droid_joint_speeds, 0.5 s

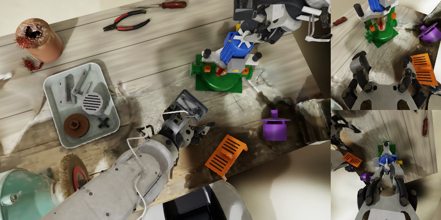R joints 46 -61 -35 -61 37 -43 73, 544 -175 240, 16 37 -91, 92 -39 0, 17. L joints -41 -66 54 -116 -24 7 19, 434 -36 101, 45 -76 -47, -86 -52 0, 94. Camera 344 107 703, 19 -11 -98, -31 -95 4

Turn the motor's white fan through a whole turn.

[0.16, 0.07, -0.08, -0.32, -0.03, 0.75, -0.15, 1.00, 0.00, 0.00, 0.00, 0.00, 0.00, 0.00, 0.00, 0.20]
